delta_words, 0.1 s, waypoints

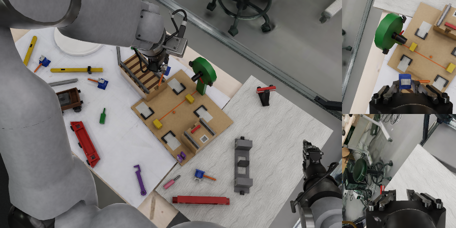R 376 837 241, 18 66 73, 15 71 -68, 22. L -19 825 485, 15 97 21, -31 25 -92, 26. Camera 1016, 0 93 37, 100 0 0

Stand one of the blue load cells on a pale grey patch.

R right 1 down 1 tipaway 0 close 1 L right 3 down 13 away 12 tipnear 2 ccw 12 tipright 3 close 26
